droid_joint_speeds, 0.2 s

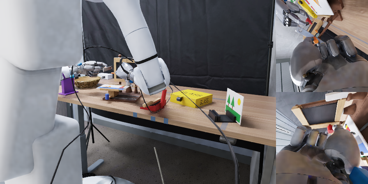R joints -55 -26 -31 -95 -131 1 -42, 490 78 132, 86 40 -32, 7 -70 -71, 21, tips -45 -151 233, -42 -179 234, -20 -146 137, 1 -147 132, 19 -153 122. L joints 18 72 93 -81 -22 -56 34, 484 216 176, 19 -96 -19, 98 19 4, 14, tips -31 158 229, -31 181 231, -8 146 136, 12 148 131, 31 154 121. Camera -554 -615 336, 85 48 -23, 50 -87 1

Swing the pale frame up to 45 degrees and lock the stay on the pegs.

[0.00, 0.00, 0.00, -0.01, 0.00, 0.02, 0.01, 0.88, 0.000, 0.000, 0.000, 0.000, 0.000, 0.000, 0.000, 0.000, 0.000, 0.000, 0.000, 0.000, 0.000, 0.000, 0.000, 0.00, 0.00, 0.00, 0.00, 0.00, 0.00, 0.00, 1.00, 0.000, 0.000, 0.000, 0.000, 0.000, 0.000, 0.000, 0.000, 0.000, 0.000, 0.000, 0.000, 0.000, 0.000, 0.000]
